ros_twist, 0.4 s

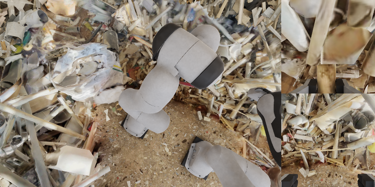R 325 -228 316, 0 -1 -100, 1 -100 1, 78. L 336 128 49, -46 -7 -89, 15 -99 0, 22. Camera -45 218 1037, 15 9 -98, 53 -85 0

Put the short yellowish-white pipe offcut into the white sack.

right_twist: {linear: {x: 0.000, y: 0.000, z: 0.000}, angular: {x: 0.00, y: 0.00, z: 0.00}}
right_gripper: {position: 0.078}
left_twist: {linear: {x: -0.023, y: -0.005, z: 0.018}, angular: {x: 0.00, y: -0.01, z: -0.15}}
left_gripper: {position: 0.016}
